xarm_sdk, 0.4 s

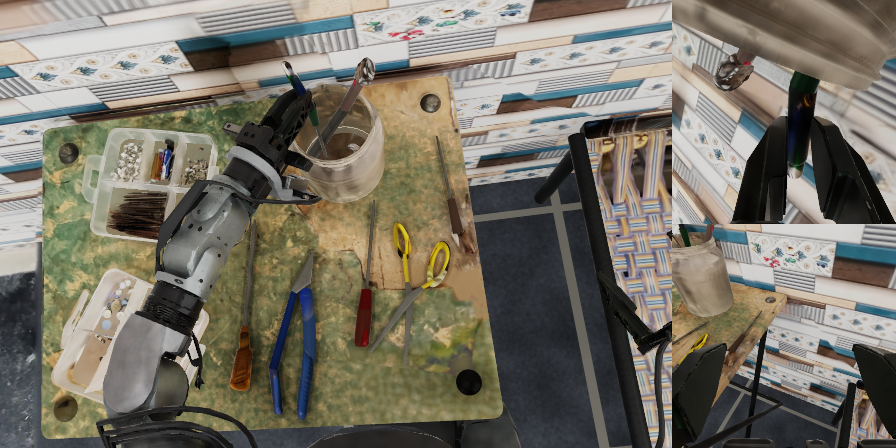R 240 -267 186, 87 41 -28, 42 -91 -5, 82. L 464 82 199, 83 -54 -12, 47 80 -38, 13. Camera 148 -9 848, 24 9 -97, -7 -99 -11
right.set_servo_cartesian([239.8, -267.4, 186.3, -170.6, -73.7, 15.5])
right.set_gripper_position(850)
left.set_servo_cartesian([463.9, 82.0, 199.1, -108.4, 66.7, -140.2])
left.set_gripper_position(133)

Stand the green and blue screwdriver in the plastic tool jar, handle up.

right.set_servo_cartesian([239.8, -267.5, 186.3, -170.6, -73.6, 15.6])
left.set_servo_cartesian([463.5, 83.9, 186.9, -107.8, 67.1, -139.6])
left.set_gripper_position(0)
